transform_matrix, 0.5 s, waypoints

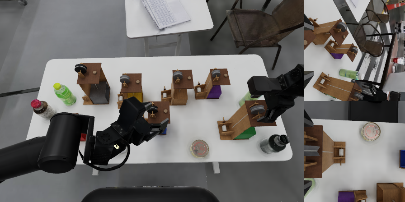R 415 -368 241, -1 21 -98, 100 1 -1, 84. L 372 -18 311, 61 -64 -47, -72 -69 0, 68. Camera 147 -11 875, 43 2 -90, 0 -100 -2
right matrix: -0.008 1.000 -0.008 0.415 0.978 0.010 0.207 -0.368 0.207 -0.006 -0.978 0.241; gripper: 0.084
left matrix: 0.326 -0.725 0.607 0.372 -0.340 -0.689 -0.640 -0.018 0.882 0.003 -0.471 0.311; gripper: 0.068

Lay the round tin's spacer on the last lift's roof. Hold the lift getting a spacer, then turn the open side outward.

right matrix: -0.006 1.000 -0.009 0.415 0.978 0.008 0.207 -0.369 0.207 -0.008 -0.978 0.274; gripper: 0.086
left matrix: 0.326 -0.725 0.607 0.372 -0.340 -0.689 -0.640 -0.018 0.882 0.002 -0.471 0.311
